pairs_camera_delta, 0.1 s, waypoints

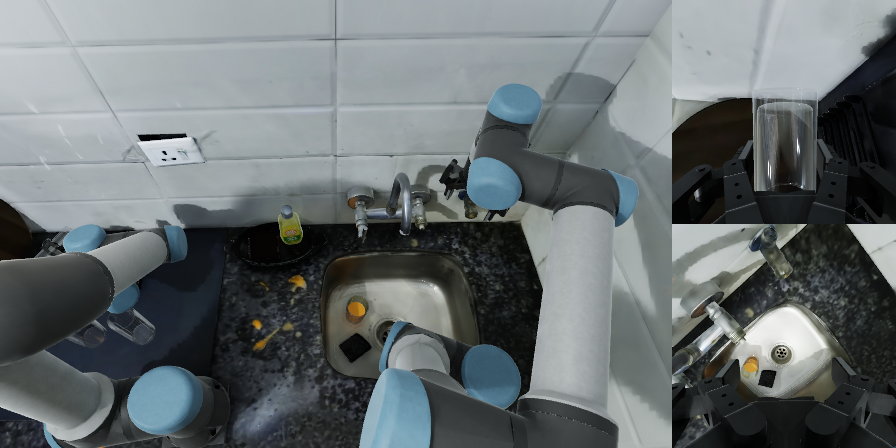R 284 -39 878, 2 51 86, 79 52 -33, 85. L -691 65 1020, -81 -32 50, 29 52 80, 51. Camera 1042, 0 -52 -86

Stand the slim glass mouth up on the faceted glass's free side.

L: position x=-21 y=+41 z=-42 rotation rx=-29.4 ry=+2.5 rz=+28.0 grip=-16
